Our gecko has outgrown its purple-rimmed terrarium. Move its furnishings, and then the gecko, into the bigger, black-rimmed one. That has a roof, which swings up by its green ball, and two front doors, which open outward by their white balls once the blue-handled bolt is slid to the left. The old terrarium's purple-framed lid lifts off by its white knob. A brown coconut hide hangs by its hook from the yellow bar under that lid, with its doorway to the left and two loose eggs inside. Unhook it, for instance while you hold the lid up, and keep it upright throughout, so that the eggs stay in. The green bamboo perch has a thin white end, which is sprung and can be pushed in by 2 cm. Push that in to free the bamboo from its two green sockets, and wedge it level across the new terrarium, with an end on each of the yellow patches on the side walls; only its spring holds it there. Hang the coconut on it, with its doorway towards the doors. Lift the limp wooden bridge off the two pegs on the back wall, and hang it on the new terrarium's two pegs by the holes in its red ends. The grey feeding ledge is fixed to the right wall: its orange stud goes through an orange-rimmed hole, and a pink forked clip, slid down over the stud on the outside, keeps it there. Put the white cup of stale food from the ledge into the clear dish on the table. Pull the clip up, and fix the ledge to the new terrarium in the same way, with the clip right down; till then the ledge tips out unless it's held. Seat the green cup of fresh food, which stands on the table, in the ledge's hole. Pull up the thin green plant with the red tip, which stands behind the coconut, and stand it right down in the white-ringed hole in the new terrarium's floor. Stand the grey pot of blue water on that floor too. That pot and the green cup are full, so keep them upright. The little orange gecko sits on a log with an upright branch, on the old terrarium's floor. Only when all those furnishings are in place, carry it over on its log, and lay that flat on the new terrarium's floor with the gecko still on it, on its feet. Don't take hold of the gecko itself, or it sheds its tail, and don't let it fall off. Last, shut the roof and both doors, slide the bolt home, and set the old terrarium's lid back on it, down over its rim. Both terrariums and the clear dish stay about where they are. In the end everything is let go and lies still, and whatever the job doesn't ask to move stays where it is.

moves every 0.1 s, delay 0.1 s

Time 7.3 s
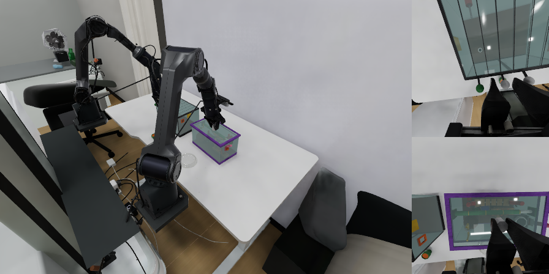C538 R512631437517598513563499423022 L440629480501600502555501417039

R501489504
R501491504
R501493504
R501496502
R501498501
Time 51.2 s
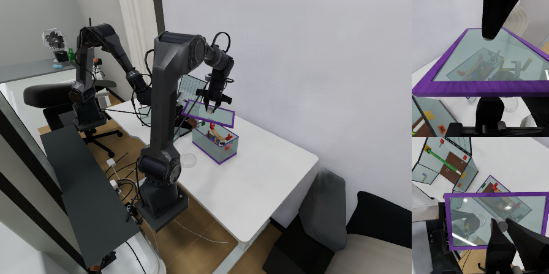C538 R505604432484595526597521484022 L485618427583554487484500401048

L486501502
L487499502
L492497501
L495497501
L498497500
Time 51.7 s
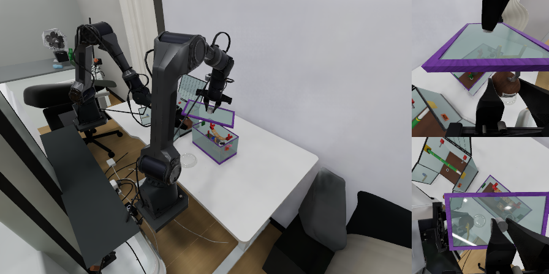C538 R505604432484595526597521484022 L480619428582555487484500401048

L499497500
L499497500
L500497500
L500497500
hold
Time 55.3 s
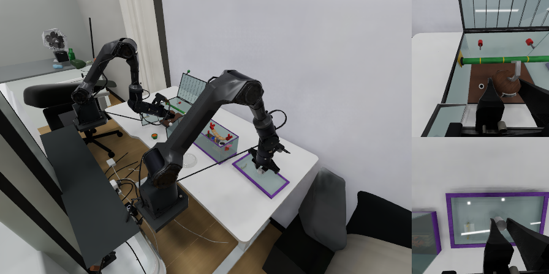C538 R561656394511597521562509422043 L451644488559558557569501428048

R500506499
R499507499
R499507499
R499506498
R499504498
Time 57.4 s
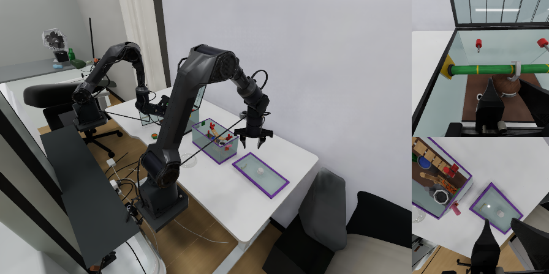C538 R545628403509599510600492495047 L457649493558558557570500428048

R454486521491458501500 L501500500501501500520
R452491527492458502500 L501500500501500500513
R451494530493458503500
R458505528494466503495
R465518523495475503495
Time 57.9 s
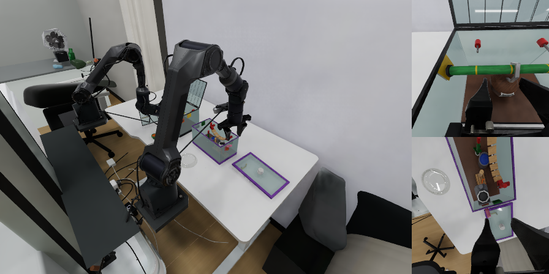C538 R526626416503600504586495551045 L458649493559557557569500428067

R476520514496485502500
R485515508497491501500
R494506505499495501500
R499501503
R501499502
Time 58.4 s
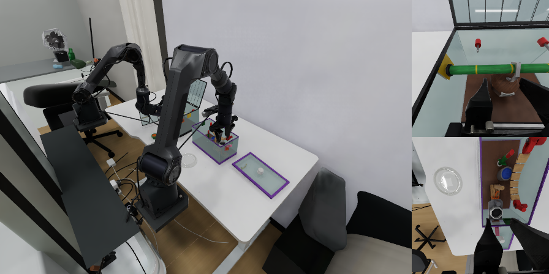C538 R519632419500600499578500562042 L458649493559557557569500428067

R501498502
R501498502
R501499501
R500499500
hold
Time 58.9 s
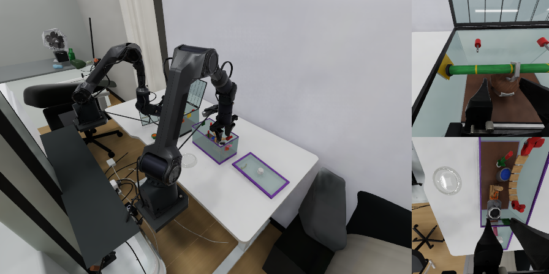C538 R520632419500600500578500563042 L458649493559557557569500428067

hold
R498511501
R497522502
R497525501
R497523500
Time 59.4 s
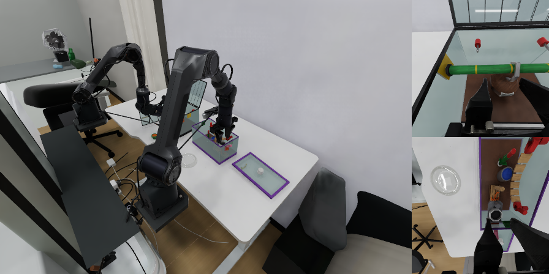C538 R520636420500600500578500563042 L458649493559557557569500428067

R497516499
R496511498
R496507498
R496505498
R496504497
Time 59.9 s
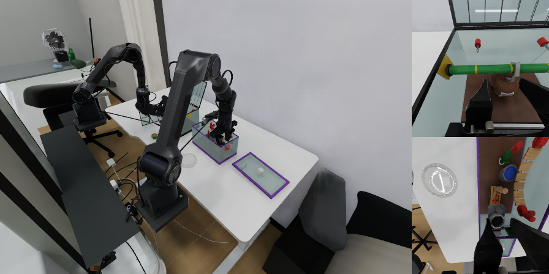C538 R520640420501600500578499563042 L458649493559557557569500428067

R496503497
R496503497
R496503497
R496502498
R497501499
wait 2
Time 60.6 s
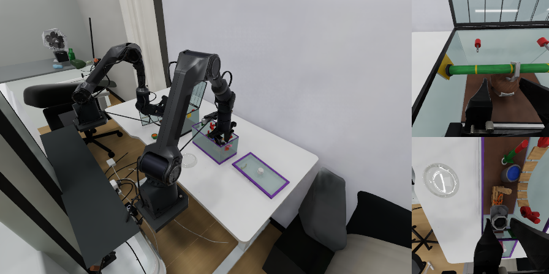C538 R519641420500600500577500563042 L458649493559557557569500428067

hold
hold
R501500500500500499480
R501500500500500499480
R501500500500500500490
R500499500500500500493
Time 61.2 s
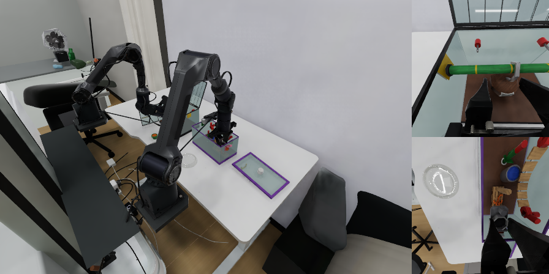C538 R519641420500600500578500563030 L458649493559557557569500428067

R500500500500499500493
R500500499500499500493
R500494499
R500490499
R500486499
R501484500
R500486499
R500489499
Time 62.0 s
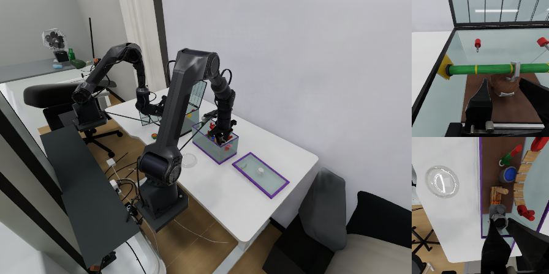C538 R519638420501600501578499563030 L458649493559557557569500428067

R501492500
R501494500
R501494500
R501494501
R501494501
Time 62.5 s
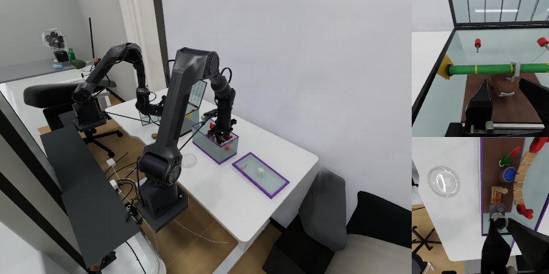C538 R519637420500600500578500563030 L458649493559557557569500428067

R501495501
R502496502
R502498502
hold
hold
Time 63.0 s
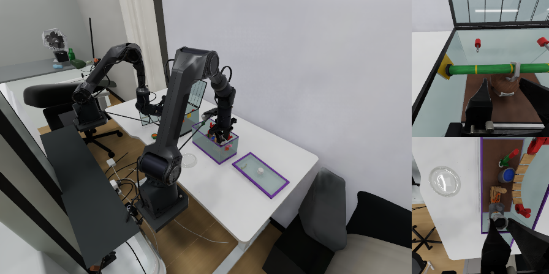C538 R519636420500600500578499563030 L458649493559557557569500428067

hold
R500481500
R500463499
R485459496
R470466492501501501490
R450487486502501503490
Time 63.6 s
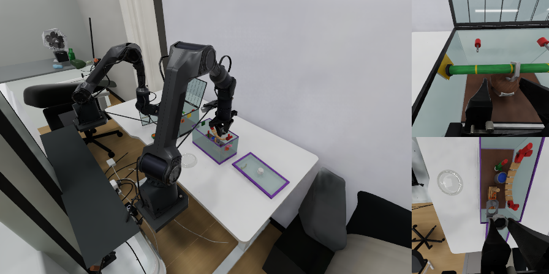C538 R517623420502600503577497564030 L458649493559557557569500428067

R436505480502501504490
R431518481503502504490
R433524486505502503490
R444537493504503502490
R454550498503503501490
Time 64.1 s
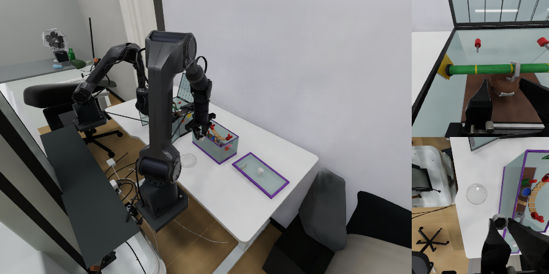C538 R490628413497600504576500565030 L458649493559557557569500428067

R467556501502503501490
R474558500
R483545499
R489532499
R494518498
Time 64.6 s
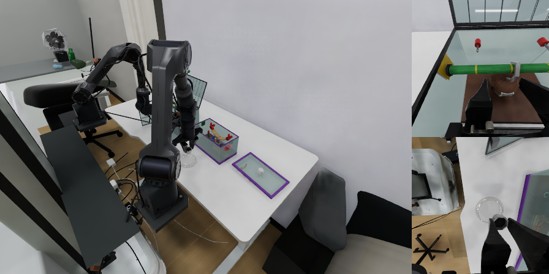C538 R480646414496600506577499564030 L458649493559557557569500428067

R496511497
R498508496
R498507495
R498507495
R498507495
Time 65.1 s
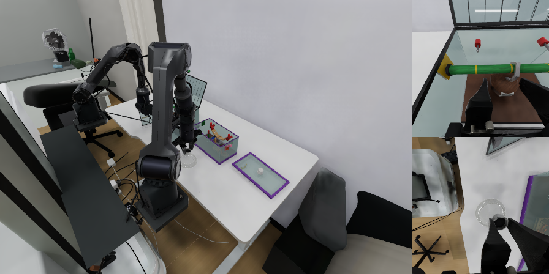C538 R480647414496600507577498563030 L458649493559557557569500428067

R499506495
R499504497
R499502498
R500500499
hold
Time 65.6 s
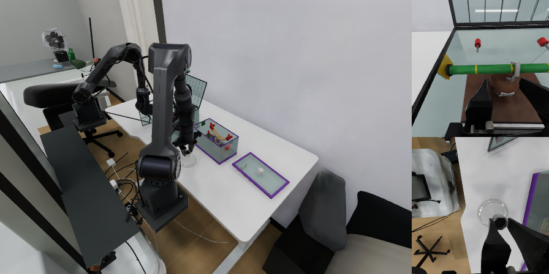C538 R479649413496600506578499563030 L458649493559557557569500428067

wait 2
R499508500 L489495490
R497516500 L478490479
R497519500 L476471475
R498518501 L479454477
R499515501 L488442479499501499500
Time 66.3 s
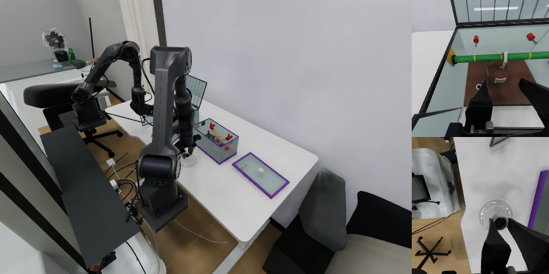C538 R478654412496600505579500561030 L452642486559557557568501427067

R500513502 L492440479498502502500
R500509503 L507452473494512509489
R500506504 L520464468491522516489
R501503504501498500514 L533477464486532519483
R501501505501498500508 L540483463482539518489
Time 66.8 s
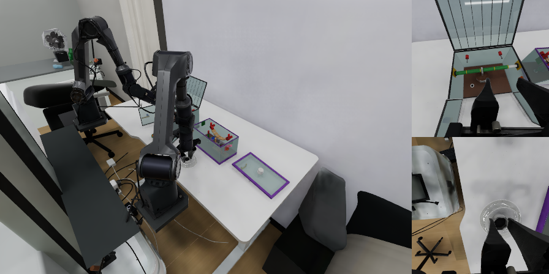C538 R478658412496600505579500561033 L458623474561569539553501415051

R501500505 L537489463482533518484
R501499505 L524493474490521518489
R501499505 L512495489499509515494
R501499505 L517497489502506522500
R501499505 L533499482501501522494
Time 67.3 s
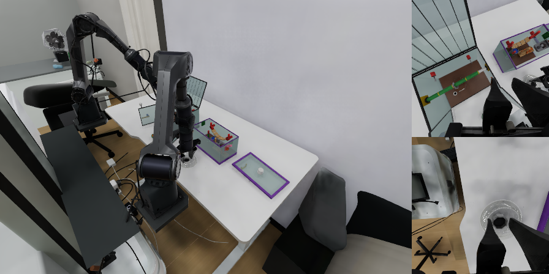C538 R478658412496600505578500562038 L470619465551585509526495404036

R501500504 L546498474499498520494
L550503472495485513500
L550508474493476510500
L550511476493469507500
L551512477494467506500
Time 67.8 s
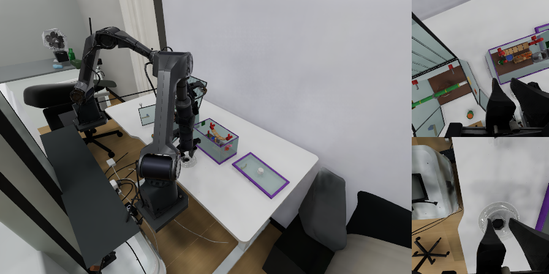C538 R478658413496600506578500563038 L492621453532594510544495410030

L536523484496475505490
L521534491498484504490
L509532498500492502495
L505523502501495501500
L504508502501497500500
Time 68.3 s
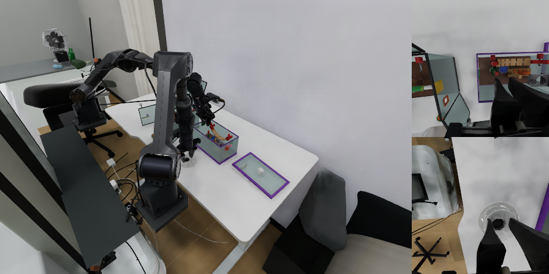C538 R478658413496600506578500563038 L502634447523597513563496422021

L505499502
L504495502
L502496502
L501497502
L501497502
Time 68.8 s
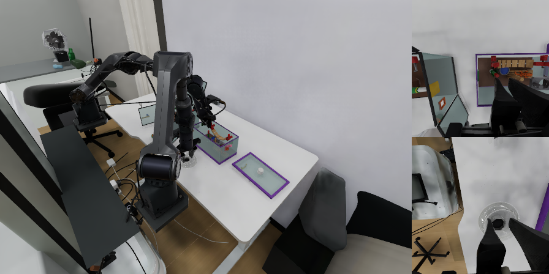C538 R478658413496600506578500563038 L503634447524596513564495423021

L501498502
L500498501
hold
hold
hold
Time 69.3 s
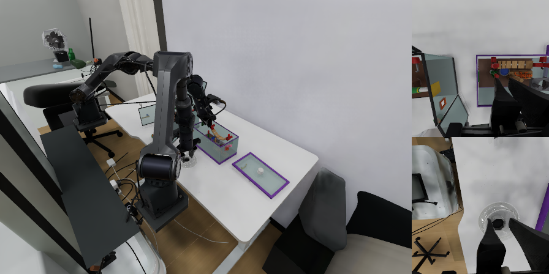C538 R478658413496600506578500563038 L503633448524596514564496423021

L502515501
L504530501
L505534501
L505530501
L505518502
L506509502
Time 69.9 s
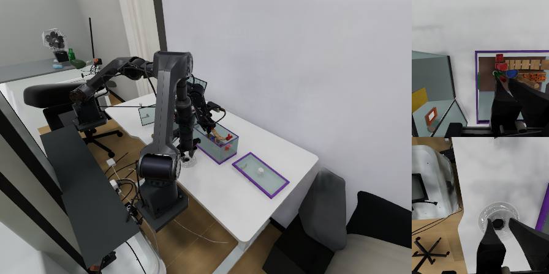C538 R478658413496600506578500563038 L503644448522597515564497423021

L506503502499500497500
L505501503
L504501503
L503501503
L502501503
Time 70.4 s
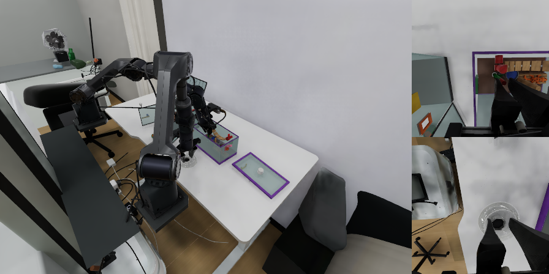C538 R478658413496600506578500563038 L504645447524596514564496423021

L502501502
L501502501
L500502500
hold
hold
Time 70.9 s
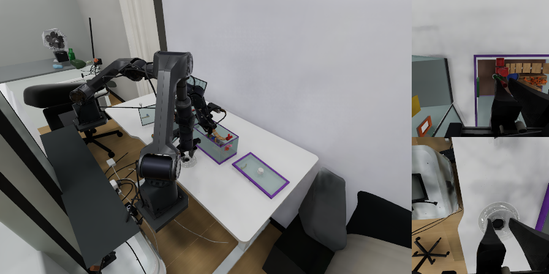C538 R478658413496600506578500563038 L504645448524596514564495423021

hold
L500500499500500500479
L500500500500500500479
L500500500500500500492
L500500499500500500492
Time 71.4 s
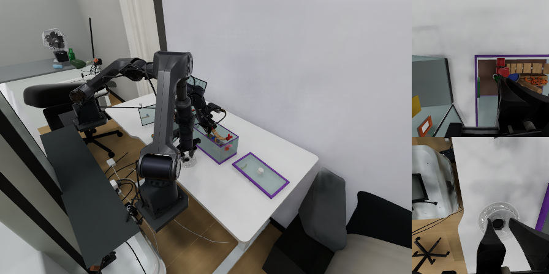C538 R478658413496600506578500563038 L504645449524596514564495423008

L500500499500500500492
L500495499
L500490499
L499487499
L499483499
L499483499
L499486498
L499490498
L498493499
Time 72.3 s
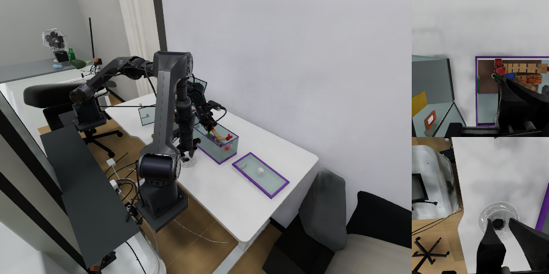C538 R478658413496600506578500563038 L504642449525596514565495424008

L498494499
L498494498
L498495498
L499498499
hold
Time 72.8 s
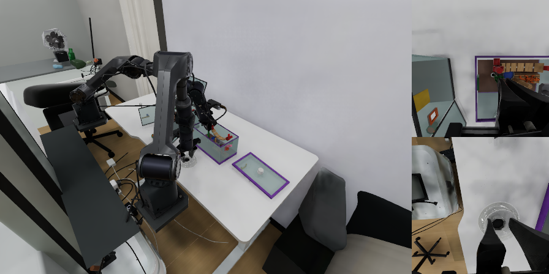C538 R478658413496600506578500563038 L504640448524596514564495423008

hold
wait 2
L497478500
L495456499
L494438498
L494432497
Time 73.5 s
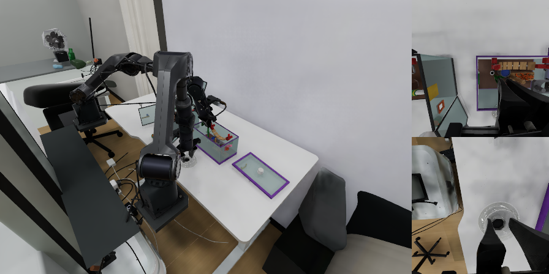C538 R478658413496600506578500563038 L503630448524596514564495424008

L490434499
L486436502
R502476499 L471457516501499500492
R503453498 L459478528
R514437495 L449496537501498501492
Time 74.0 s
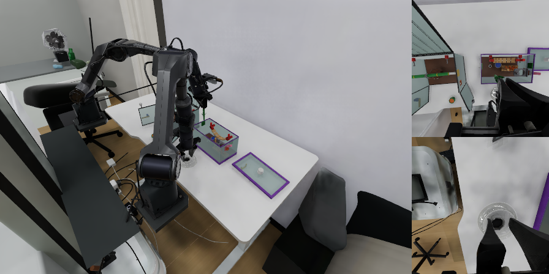C538 R478652415496600508578498563038 L494607450523596514564496423008

R526436488 L449504544
R535440484499501500500 L450504544502498500492
R539441484 L451502542
R548451494506504504495 L451501542502498499493
R556461503512508506495 L451501542
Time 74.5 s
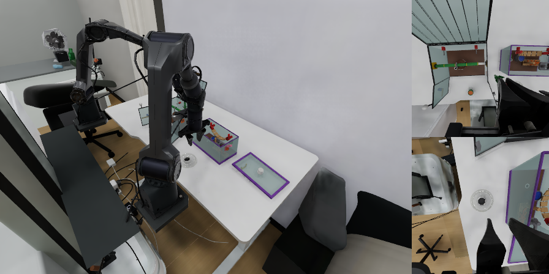C538 R492628411495599509580498560036 L471608467520597516567498426008

R562477513519513510492 L451501542502499499493
R563488519524516513494 L450502542502499499493
R564496525526518514491 L449503542502498499493
R563502528525518515493 L449503541
R546511535519513511495 L458518537502499499493
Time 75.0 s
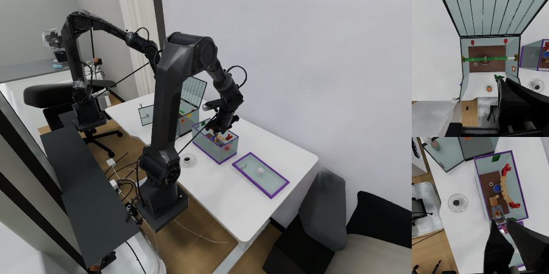C538 R520624418485590540592498539022 L448608483519597518568500427008

R527519539513507507500 L467532533
R510518532508503504500 L484550524
R504513523505501502500 L496560517
R502505513503500500500 L503562511
R501500507 L504559510
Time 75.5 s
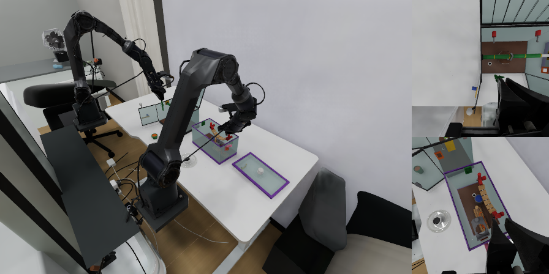C538 R527631429482584552595500532021 L440626492519596518568500427008

R500498504 L503543508
R500498503 L502529507501498499492
R500498503 L501516504
R500498503 L500509503
R500499503 L499505502
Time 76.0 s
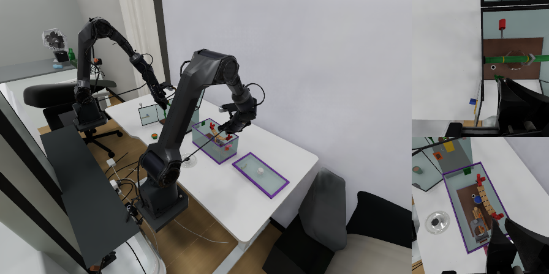C538 R527631429483584552595500532021 L441637494520596520568501427008

R501499502 L499505502
L499505501
L499505501
L499503501
L498502501
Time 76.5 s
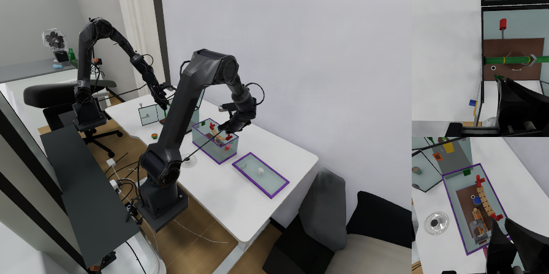C538 R527631430483583552595499532021 L441638494520596520569500427008

L498502500
hold
hold
hold
hold
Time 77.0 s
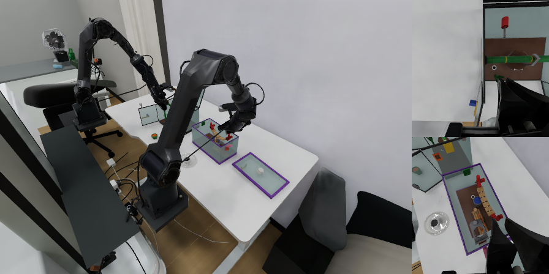C538 R527631430483583552595499532021 L441638494520596519569500428008

L504502504
L508504507
L511504510
L513503511
L510501509
L507500507
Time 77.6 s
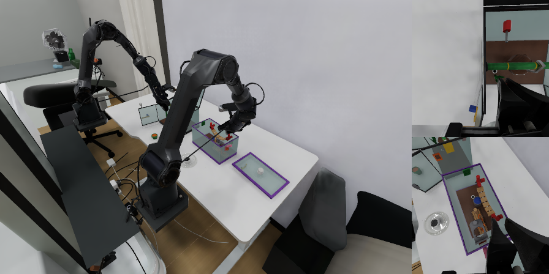C538 R527631430483583553595499532021 L444641497520596519569500428008

L504499504
L503498503
L503498502
L503498502
L502498502
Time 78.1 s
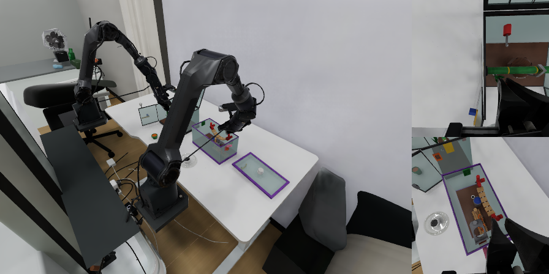C538 R527631430483583553595499532021 L444641497520596519569500428008

L501499501
hold
hold
L501502500
L501505500
L500507500
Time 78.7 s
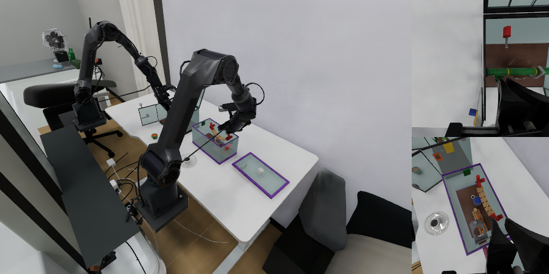C538 R527631430483583553595499532021 L445641498519596519569501428008

L501508501
L502509501
L503511501
L502512501
L500511499
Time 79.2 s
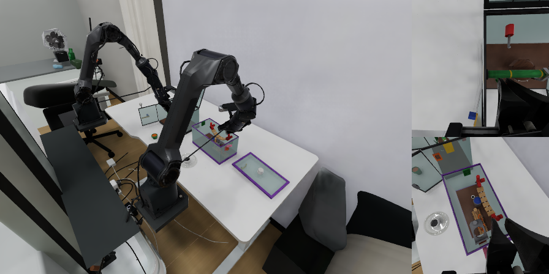C538 R527631430483583553595499532021 L445644498520596519569501428008

L499505499
L499502499
hold
hold
hold
hold
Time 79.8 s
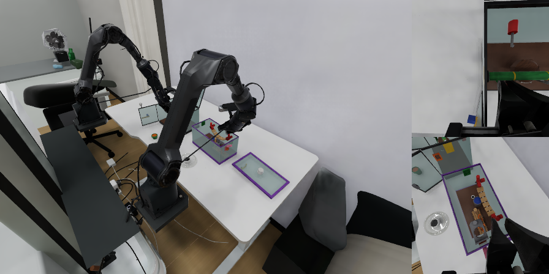C538 R527631430483583553595499532021 L445645498520596520569501428008

hold
hold
L500501499500500500514
L500501499499500500508
L499501500499500500505
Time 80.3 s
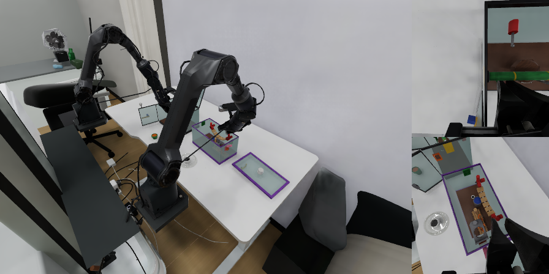C538 R527631430483583553595499532021 L445645498520596520569500428017

hold
hold
hold
hold
L497479497
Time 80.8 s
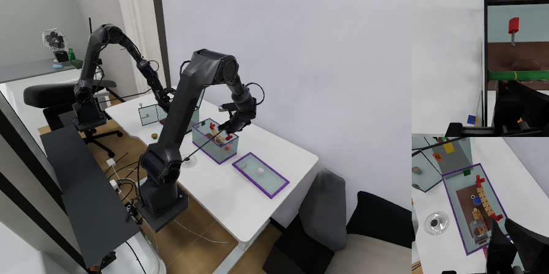C538 R527631430483583553595499532021 L445646498520596519569500428016

L494457494
L499441489
L505436486
L522449476501505500500
L538459469502509497500
